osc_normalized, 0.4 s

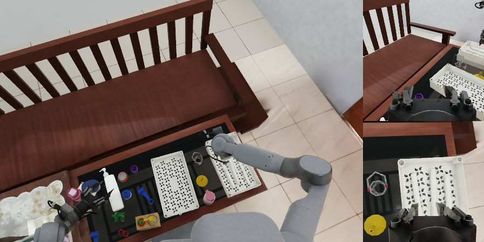R 512 -168 161, 20 -16 -97, 22 -95 20, 35. L 328 387 302, 69 -49 -53, -57 -82 0, 61. Camera 65 52 1461, 44 -1 -90, -3 -100 -1

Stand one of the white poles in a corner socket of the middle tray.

[-0.010, -0.003, -0.115, 0.104, 0.159, 0.082, 0.23, 0.000, 0.000, 0.000, 0.000, 0.000, 0.000, -0.37]
